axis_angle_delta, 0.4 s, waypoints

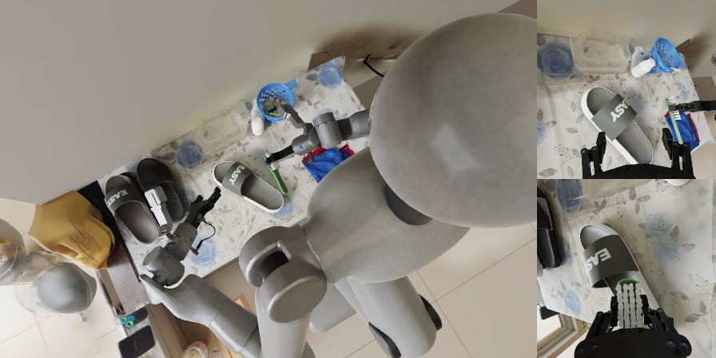R 282 77 144, 19 55 -82, -7 -82 -57, 28. L 256 311 240, 56 -57 -60, -18 -79 59, 70. Camera 42 222 1158, 19 -10 -98, -47 -88 0

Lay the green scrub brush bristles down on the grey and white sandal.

right position: 2.3 3.2 4.4; rotation: 0.93 0.13 -0.35 24.3; gripper: 0.0
left position: 0.5 -5.8 1.0; rotation: -0.84 0.53 0.12 23.1
